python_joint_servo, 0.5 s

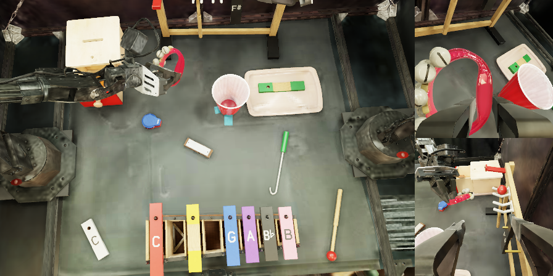R joints -66 -4 18 75 63 -96, 302 -134 300, 0 94 -35, 100 0 1, 60. L joints 24 -6 48 -16 -9 -20, 185 75 135, 38 -75 -54, -61 -65 46, 18. Camera -201 6 854, 28 0 -96, -6 -100 -1
right.servo_j([-1.157, -0.068, 0.312, 1.310, 1.100, -1.683])
right.gripper.move(0.060)
left.servo_j([0.418, -0.112, 0.833, -0.276, -0.162, -0.342])
left.gripper.move(0.018)

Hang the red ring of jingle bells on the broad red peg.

left.servo_j([0.265, -0.121, 0.942, -0.580, -0.712, -0.121])
left.gripper.move(0.000)
